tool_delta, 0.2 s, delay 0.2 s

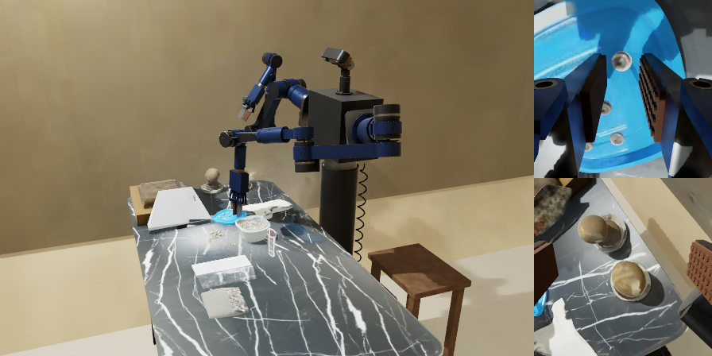R -125 522 2276, -52 83 -20, 21 35 91, 74. L -126 821 1826, -7 100 -5, 64 0 -77, 20. Camera 847, 0 34 94, 100 0 0

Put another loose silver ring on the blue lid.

R500500500 L499501491499501500501
